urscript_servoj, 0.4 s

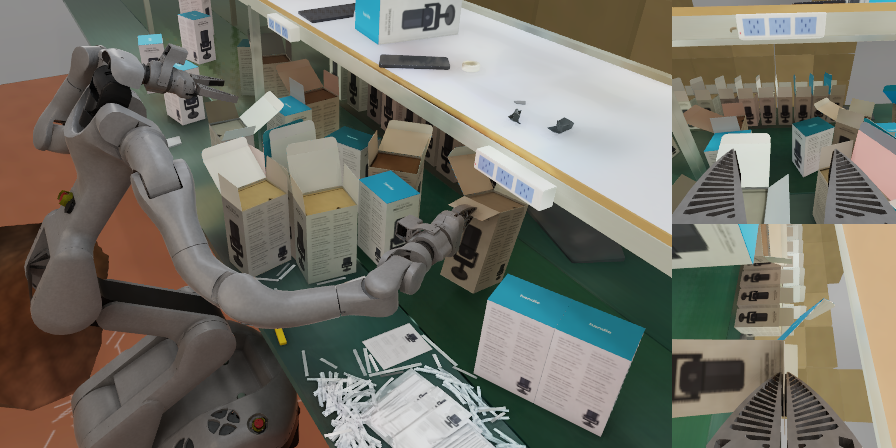R joints -44 -52 13 -76 -34 44 14, 689 -399 292, 90 43 -8, 8 2 100, 3. L joints 88 33 -106 -166 -157 69 54, 334 320 408, 93 -1 -37, -2 -100 -3, 119. Base. Camera -161 -1315 1078, 38 73 -56, 89 -46 0
servoj([-0.7738, -0.9078, 0.2233, -1.3240, -0.5991, 0.7731, 0.2494]) # right
rq_move(250) # right
servoj([1.5393, 0.5822, -1.8451, -2.8902, -2.7317, 1.1986, 0.9490]) # left
rq_move(2) # left
set_base([0.000, 0.000, 0.0000])

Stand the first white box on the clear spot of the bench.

servoj([-0.8022, -0.9078, 0.2499, -1.3459, -0.5956, 0.7700, 0.2442]) # right
rq_move(255) # right
set_base([0.000, 0.000, -0.0001])
